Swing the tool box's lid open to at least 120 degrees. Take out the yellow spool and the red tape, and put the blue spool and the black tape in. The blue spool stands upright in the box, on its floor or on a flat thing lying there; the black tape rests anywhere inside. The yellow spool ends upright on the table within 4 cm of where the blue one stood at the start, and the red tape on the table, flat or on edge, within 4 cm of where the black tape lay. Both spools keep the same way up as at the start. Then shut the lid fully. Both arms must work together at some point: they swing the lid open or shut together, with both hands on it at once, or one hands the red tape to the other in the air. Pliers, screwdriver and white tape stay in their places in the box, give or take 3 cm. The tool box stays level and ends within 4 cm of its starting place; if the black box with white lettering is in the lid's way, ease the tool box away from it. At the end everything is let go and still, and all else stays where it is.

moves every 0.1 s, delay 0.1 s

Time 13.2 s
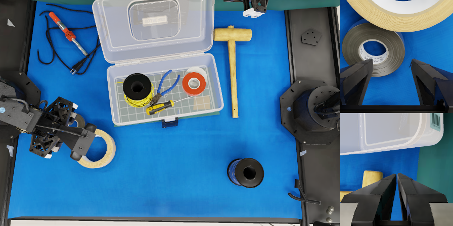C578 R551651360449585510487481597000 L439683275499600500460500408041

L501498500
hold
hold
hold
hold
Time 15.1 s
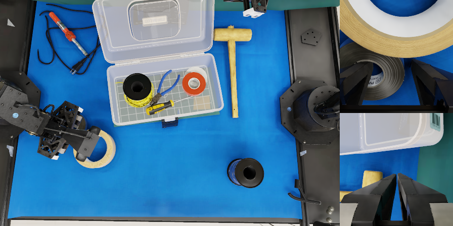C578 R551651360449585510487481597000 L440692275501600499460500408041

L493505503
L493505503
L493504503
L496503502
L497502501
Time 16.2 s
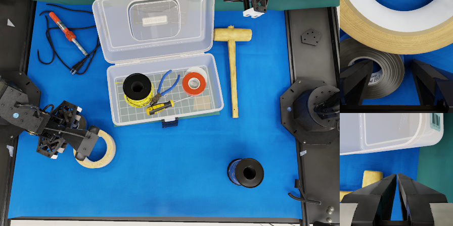C578 R551651360449586510487481597005 L439693275499600500460500409034

R508505467501495496530 L500495500500500500474
R508507459500494495511 L501489500500500500477
R506506467500495496500 L502488500500500499477
R507507467500495495500 L504482498499500498477
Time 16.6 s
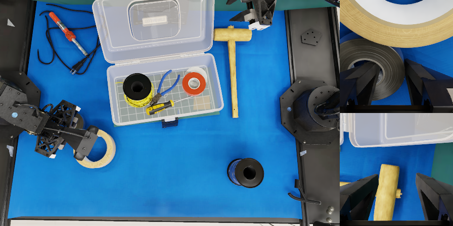C578 R554651350452587509482481596040 L437692276497600501459500409025

R509508464500495494500 L506476498
R508508467500495495500 L507477497
R508509466500495495500 L507474497
R510509463500495494500 L507472497
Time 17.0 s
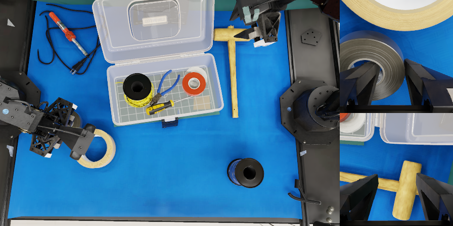C578 R557653339456590507476481595040 L437687276497600501459500409025

R509509466500495494500 L507474498
R508509464500494494500 L507471498
R510510463500494494500 L507467498
R508509470500495495500 L507472498
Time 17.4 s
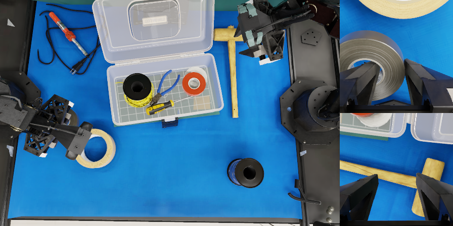C578 R560654327461592505470482594040 L437679276497600501459500409025

R509509470500495495500 L510470499
R510510468499496494500 L513463501
R509509466500495494500 L525465507499496498490
R509510468500494494500 L534471511499492498490
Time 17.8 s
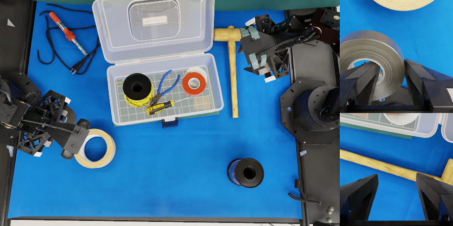C578 R563656317464593504465483592040 L439669277497600501459500409025

R507509476500495494500 L533480512500491498490
R507508477500496494500 L536487513500491498490
R508509475500496494500 L540491514500492498490
R506508479500497496500 L534493513499493498490
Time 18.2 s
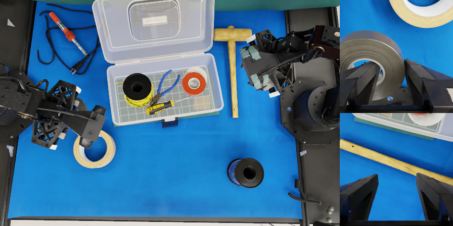C578 R565657308469595502460485590041 L448664281497600501469500405025

R506508479500496496500 L535494514499493497490
R506508479501497495500 L539494515500492497490
R505507482501497495500 L533494512500493497490
R505507480501496495500 L534493513500493497490
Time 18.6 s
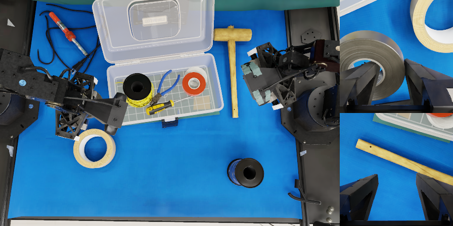C578 R566658300471596501457486589041 L459665285496600500477500403025

R506508480501497495500 L538493515500492497490
R504507483501497496500 L533493513500493497490
R505507481500496495500 L534493515500492497490
R505508480500497495500 L539493516500491497490
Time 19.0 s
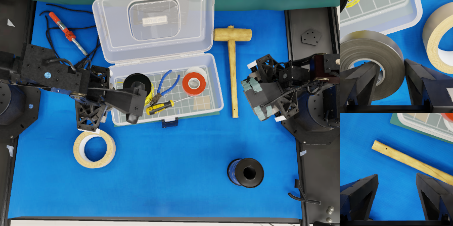C578 R567659294474597501453487588041 L468665289497600500484500401025

R504507483501497495500 L533492514500493497490
R504508481501496495500 L533492515500492497490
R505508479502496495500 L538491516500491497490
R504507483501497496500 L531491513500493497490
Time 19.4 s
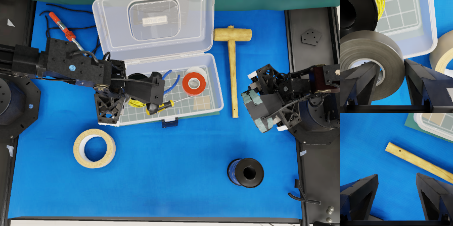C578 R569660288477597500451489586041 L478665293496600500492500400025

R504507481501496495500 L533491515500492497490
R503507479502497495500 L538491516500491497490
R502506482502496496500 L531490514500493497490
R501505478502495496500 L531490515500492497490
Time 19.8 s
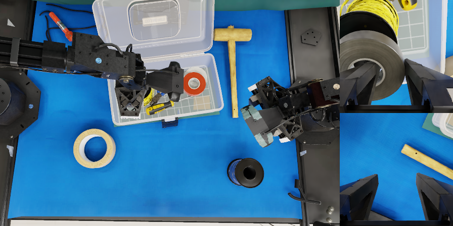C578 R570662281481598499447491584041 L489666298496600500500500400025

R500504475501496496500 L536489516500491496490
R500504467501495495500 L540489518500493496490
R500504464501494495500 L540489519500496496490
R501504462502494495500 L538493518500497497490
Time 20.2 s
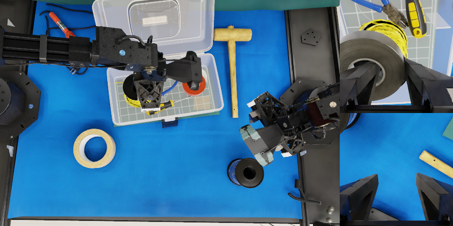C578 R571663272486599499443493582041 L499666302496600500508500400025

R501504459502494495500 L536498518500498496490
R502505457502493494500 L526510513501499496490
R502505457502493494500 L517520509501500496490
R501504471501495496500 L512511505500500496490
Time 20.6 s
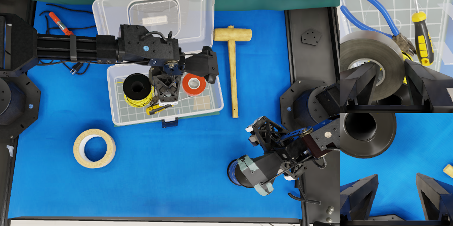C578 R572664258493600499437496578041 L508672306496600499510500400025

R500503475501496497500 L508513504500500497490
R499503476501497497500 L504515504
R500503475501497497500 L503516504501500497490
R501502479501497498500 L503508503500499497490
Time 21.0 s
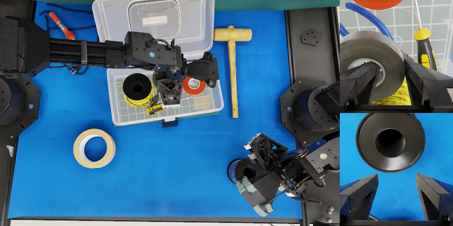C578 R573665249497600499434499575041 L510680307496600500509500400025

R500502485 L503504503500499497490
R499502487501498499500 L504503503500499497490
R499502488 L503503503
R499501489 L503501503
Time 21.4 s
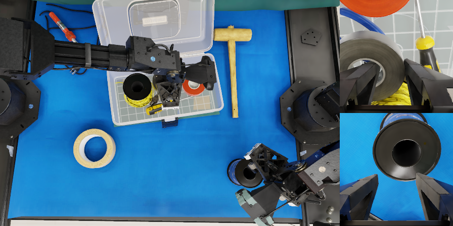C578 R573666245499600500432499574041 L510685307497600500509500400025

R499501490500498499500 L503499504
R499501491 L503498504
R499501491 L504499504
R499501491501498499500 L503499504
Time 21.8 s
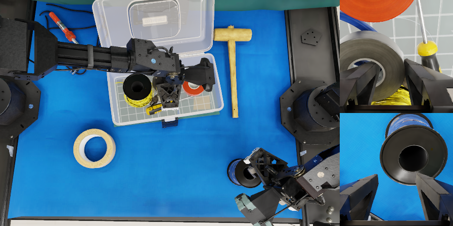C578 R573666242500600499432501574041 L510689307497600499509500400025

R500501493 L503495503
R499501495 L503494503
R499500497 L503493503
R499500497 L503493503
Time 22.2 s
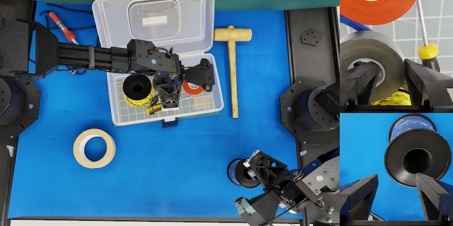C578 R573666241501600500432501573041 L510689307497600499509500400025

R498500497 L503493503
R498500496 L503493504
R499501498 L503493503
L503493503
L503493503
